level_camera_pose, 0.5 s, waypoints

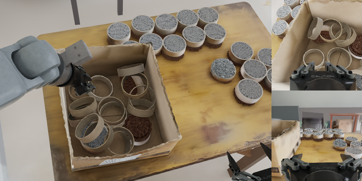R 335 707 254, -25 28 93, 96 -1 27, 101. L -91 711 444, 29 88 39, 48 22 -85, 27. Camera 870, 5 86 51, 100 -6 0
R584677314475528593596499527101 L477678361529588539548522415027

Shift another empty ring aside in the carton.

L477672351527596504496506400028
